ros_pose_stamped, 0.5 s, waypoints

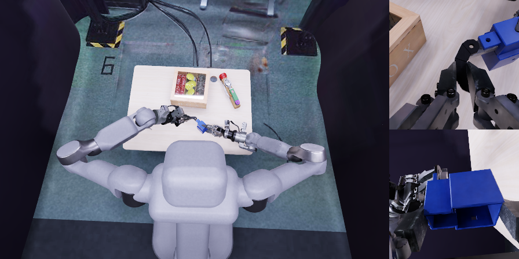R 374 -36 118, 25 97 -6, 1 -7 -100, 74. L 418 44 149, 28 -71 -65, -91 -40 4, 13. Camera -40 0 1374, 30 1 -95, 4 -100 0
right_pose: {position: {x: 0.3736, y: -0.0365, z: 0.1179}, orientation: {x: -0.725, y: 0.082, z: -0.094, w: 0.678}}
right_gripper: {position: 0.0740}
left_pose: {position: {x: 0.4182, y: 0.0435, z: 0.1488}, orientation: {x: 0.766, y: -0.488, z: 0.339, w: 0.244}}
left_gripper: {position: 0.0127}

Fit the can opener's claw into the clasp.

right_pose: {position: {x: 0.3735, y: -0.0364, z: 0.1173}, orientation: {x: -0.725, y: 0.082, z: -0.094, w: 0.677}}
right_gripper: {position: 0.0337}
left_pose: {position: {x: 0.4157, y: 0.0404, z: 0.1440}, orientation: {x: 0.766, y: -0.487, z: 0.342, w: 0.242}}
left_gripper: {position: 0.0000}
